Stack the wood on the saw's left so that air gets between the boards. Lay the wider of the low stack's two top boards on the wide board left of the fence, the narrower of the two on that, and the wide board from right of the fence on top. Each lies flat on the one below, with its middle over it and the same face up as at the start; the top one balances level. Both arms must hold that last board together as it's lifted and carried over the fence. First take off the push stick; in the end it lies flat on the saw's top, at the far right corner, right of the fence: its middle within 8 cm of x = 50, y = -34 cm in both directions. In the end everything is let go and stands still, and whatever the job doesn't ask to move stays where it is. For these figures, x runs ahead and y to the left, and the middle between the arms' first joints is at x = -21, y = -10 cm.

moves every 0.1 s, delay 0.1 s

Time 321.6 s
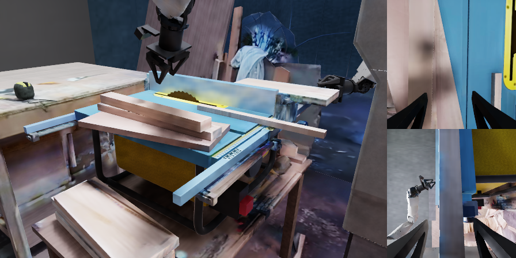C521 R623570531406504466504600502060e726477519 L483540447481589541557476579058e497466320

R496500498 L526498514505499497500
R496500499500501500460 L525499514505499497500
R497500500500501500460 L528497517507498496500
R498500500500501500460 L534496520508499496500
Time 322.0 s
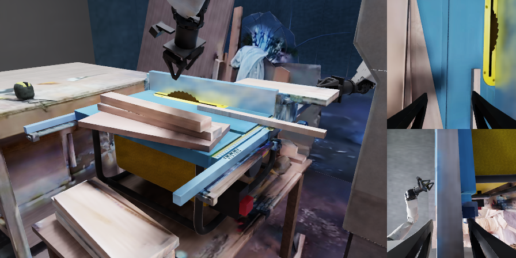C521 R622570531406504466504600501026e726478519 L492538454483586548553467578058e497469322

R498500500500500500474 L527498514505500497500e503514505
R498500500500500500475 L526499514505500497500e503517506
R499500500500500500475 L530500515506498496500
L536502516507498495500
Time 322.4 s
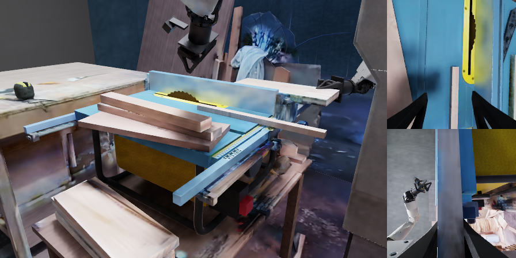C521 R622570531406504466504600501026e726478519 L501535460485582556551458575058e498472324

L528500513505500496500
L527499514505500497500
L528498517506499497500
L533498519507499496500e506524512
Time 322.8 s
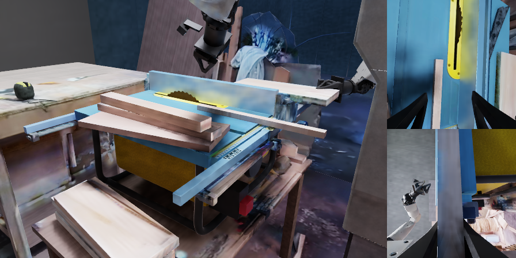C521 R622570531406504466504600501026e726478519 L511534466487578562547450573058e498477327

L529499515505500497500e507522509
L529504514505499497500
L532507515505499496500
L535503519506499496500
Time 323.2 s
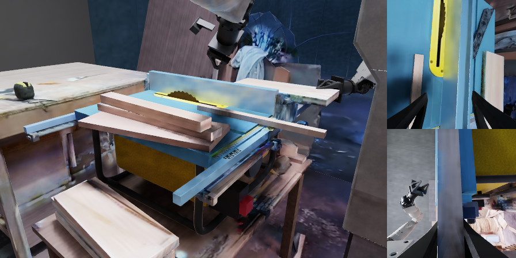C521 R622570531406504466504600501026e726478519 L521533474488572569543441569058e500485332

L529502514504500497500
R500501501499500501490 L528504514504500497500e510523512
R501501501498499501490 L528505516505499497500e513528513
R500500501498499502490 L536510518506499496500
